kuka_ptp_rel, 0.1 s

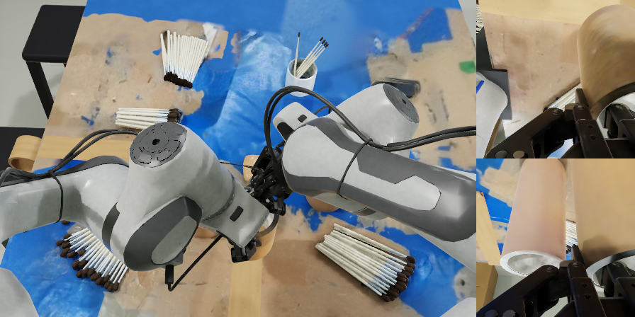R joints 44 -32 -14 -161 40 141 -96, 301 -21 252, -4 59 -81, -99 -10 -2, 16. L joints -53 -35 -1 -163 -21 144 45, 220 -36 245, 3 -35 -94, 99 10 -1, 15. Camera -60 -23 993, 51 3 -86, 5 -100 0

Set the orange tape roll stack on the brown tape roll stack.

R: PTP_REL {A1 -0.55, A2 -0.91, A3 0.57, A4 2.61, A5 -1.44, A6 -3.03, A7 2.52}
R: GRIP(0.5)
L: PTP_REL {A1 0.83, A2 -1.37, A3 0.20, A4 2.66, A5 0.88, A6 -4.08, A7 -0.57}
L: GRIP(0.0)
